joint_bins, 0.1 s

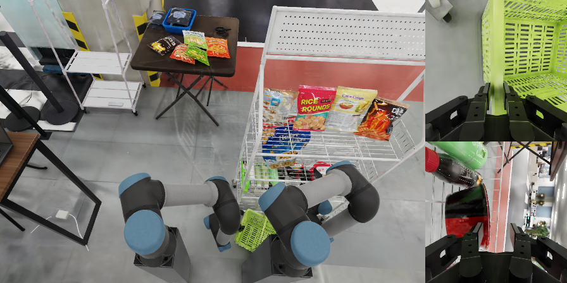R joints -240 19 79 -228 -26 223, 552 -500 508, 92 20 -34, 33 7 94, 38. L joints -244 40 53 -198 -106 -43, 256 -135 189, -15 -35 -93, -36 -85 38, 17. Camera -165 48 1849, 56 2 -83, 6 -100 2

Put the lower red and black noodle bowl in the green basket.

128 129 127 129 128 127 115 128 128 128 128 128 128 1
